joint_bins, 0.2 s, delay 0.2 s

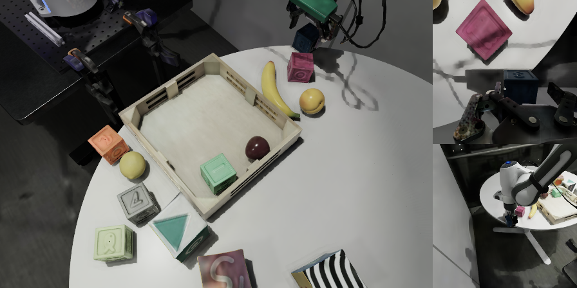R joints 13 47 21 -101 -24 142 -35, 543 347 32, -3 0 -100, -99 13 3, 87. Camera 764 -264 571, -30 34 -89, 75 66 0

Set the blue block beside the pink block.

128 128 128 128 129 128 128 255
